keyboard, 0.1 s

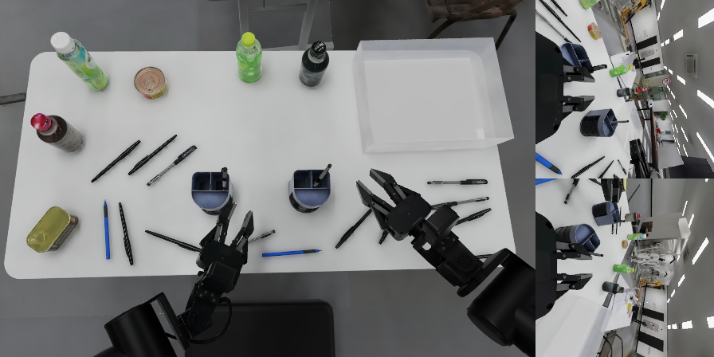R 222 681 147, -59 29 75, 76 -10 64, 29. L -36 709 84, 34 25 90, 90 20 -40, 29. Camera 847, 3 98 22, 100 -3 0

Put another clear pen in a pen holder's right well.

R> d9 f2 k1 q2 l3 L> d3 f7 s4 k3 e1 j2
